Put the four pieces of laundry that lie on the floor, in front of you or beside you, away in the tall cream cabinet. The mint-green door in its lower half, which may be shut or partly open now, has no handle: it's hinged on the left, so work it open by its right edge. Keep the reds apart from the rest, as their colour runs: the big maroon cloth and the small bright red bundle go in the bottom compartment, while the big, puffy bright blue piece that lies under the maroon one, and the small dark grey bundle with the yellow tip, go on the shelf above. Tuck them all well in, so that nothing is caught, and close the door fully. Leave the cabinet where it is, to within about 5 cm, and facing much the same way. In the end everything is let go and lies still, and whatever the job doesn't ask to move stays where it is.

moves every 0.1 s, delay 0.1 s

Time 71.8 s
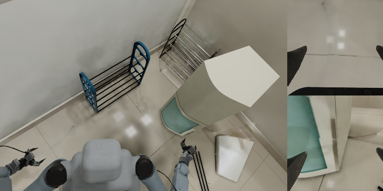C566 R676883306549545575584500446102e604794188 L388910281555567550567501425101e385797193

hold
hold
hold
hold
hold
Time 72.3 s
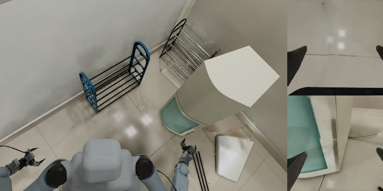C566 R676883306548544575584500446102e604794188 L388910281555567550567501425101e385797193

hold
hold
hold
hold
hold
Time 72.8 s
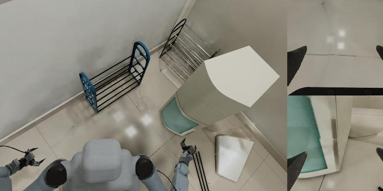C566 R676883306548544575584500446102e603795188 L388910281555567550567501425101e385797193

done
